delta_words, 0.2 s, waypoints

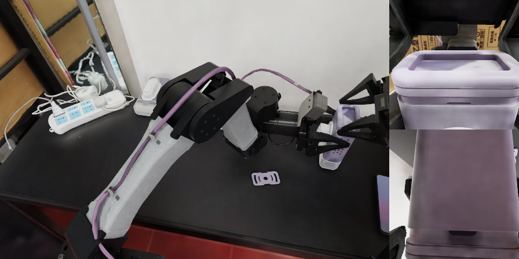R 288 406 370, -71 63 31, -37 4 -93, 86. L 292 448 363, 94 -9 -32, -32 2 -95, 72. Camera 562, -6 75 65, 100 8 0

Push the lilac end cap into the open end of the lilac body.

R right 3 up 7 near 3 tipnear 3 ccw 1 tipright 2 open 1 L left 6 down 5 away 4 tipnear 1 cw 1 tipleft 1 close 41
